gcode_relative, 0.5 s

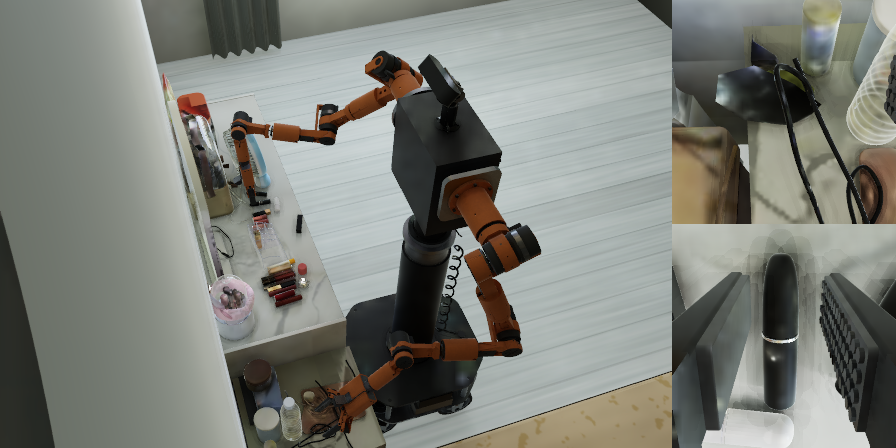R 466 -539 42, -5 0 -100, -4 -100 0, 28. L 464 401 64, 73 3 -68, 1 -100 -3, 72. Base. Camera 651 1169 1839, -19 -63 -76, -96 29 0

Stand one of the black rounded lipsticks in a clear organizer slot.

T1 G91 G1 X-2.5 Y1.2 Z-24.9 A0.0 B0.1 C0.4 S10.5
